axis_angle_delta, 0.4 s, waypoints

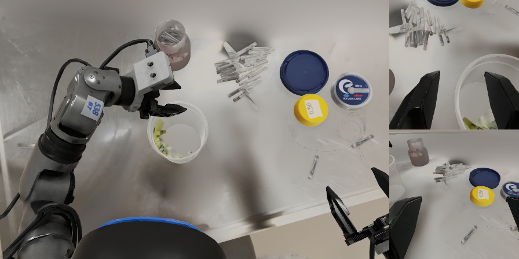R 163 -277 176, 88 37 -28, 37 -93 -6, 82. L 320 12 137, 14 -77 -63, -96 -26 10, 43. Camera 106 -21 700, 26 0 -96, 2 -100 0

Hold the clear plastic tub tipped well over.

left position: -0.3 0.1 -4.2; rotation: -0.45 -0.54 -0.71 0.1; gripper: 4.2
